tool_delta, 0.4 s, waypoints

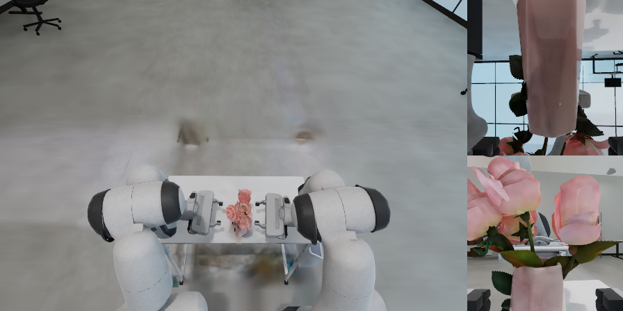R 125 946 460, -100 -1 9, 9 -1 100, 77. L -44 952 463, 100 2 -6, 6 0 100, 78. Camera 1134, 2 77 64, 100 -2 0

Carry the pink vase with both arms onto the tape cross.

R500493485501499500501 L494503490503498499500
